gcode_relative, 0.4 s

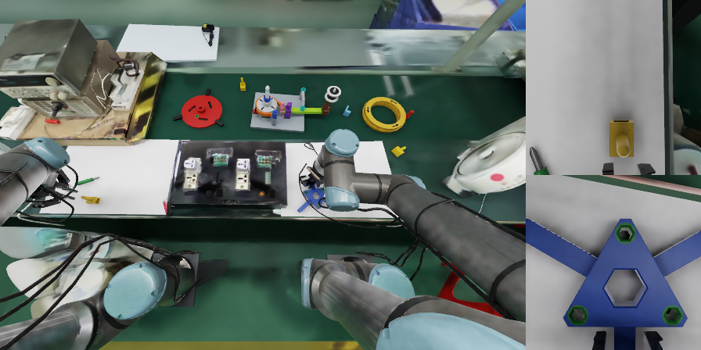R 333 -195 29, 0 0 -100, -19 98 0, 30. L 268 670 94, 0 0 -100, -100 2 0, 20. Camera 76 1 753, 38 0 -93, 1 -100 0

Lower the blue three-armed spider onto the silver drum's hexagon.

T1 G91 G1 X0.7 Y0.0 Z-3.9 A0.0 B0.0 C0.0 S29.7
T2 G91 G1 X0.0 Y0.0 Z0.0 A0.0 B0.0 C0.0 S20.1
